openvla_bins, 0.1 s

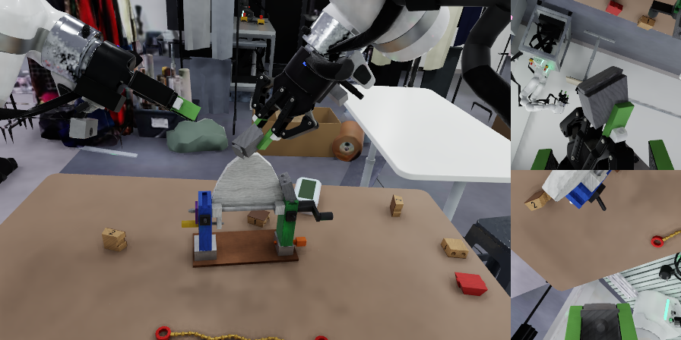R 6 -58 626, -60 72 36, 64 70 -33, 25. L -103 -94 589, 87 44 24, -21 -12 97, 64. Camera 593, 6 -87 -49

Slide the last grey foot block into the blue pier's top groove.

128 127 128 137 119 120 0 129 131 129 125 127 126 186
